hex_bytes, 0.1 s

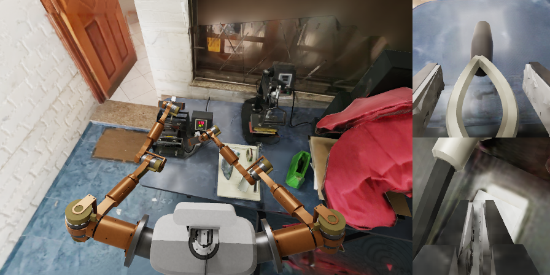R -42 1233 808, -17 86 48, 94 0 34, 2. L -201 1112 1025, 9 73 68, 99 0 -13, 42. Camera 1265, 1 83 56, 100 -1 0

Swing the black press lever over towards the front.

7FE7F97FF800800800FA78008008008008008007F4
